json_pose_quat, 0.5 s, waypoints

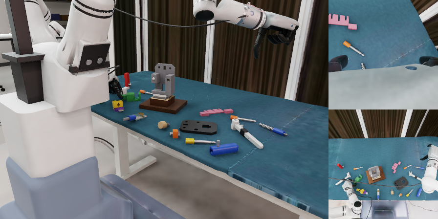R 546 -347 271, 50 29 -81, 80 -51 31, 106, tips -15 67 144, -23 161 147, -24 69 86, -40 74 73, -55 78 62. L 395 259 14, 37 -33 -87, 67 74 0, 17, tips -13 97 116, 3 116 149, 10 72 83, 28 75 80, 45 79 71. Camera -314 -648 377, 70 63 -35, 67 -74 0
{"right": {"position": [0.546, -0.347, 0.271], "rotation": [0.006, 0.815, 0.493, 0.304], "gripper": 0.106, "thumb": [-0.015, 0.067, 0.144], "index": [-0.023, 0.161, 0.147], "middle": [-0.024, 0.069, 0.086], "ring": [-0.040, 0.074, 0.073], "little": [-0.055, 0.078, 0.062]}, "left": {"position": [0.395, 0.259, 0.014], "rotation": [0.240, 0.347, 0.902, -0.093], "gripper": 0.017, "thumb": [-0.013, 0.097, 0.116], "index": [0.003, 0.116, 0.149], "middle": [0.010, 0.072, 0.083], "ring": [0.028, 0.075, 0.080], "little": [0.045, 0.079, 0.071]}}

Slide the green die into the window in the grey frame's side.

{"left": {"position": [0.396, 0.258, 0.015], "rotation": [0.241, 0.350, 0.900, -0.094], "gripper": 0.000}}
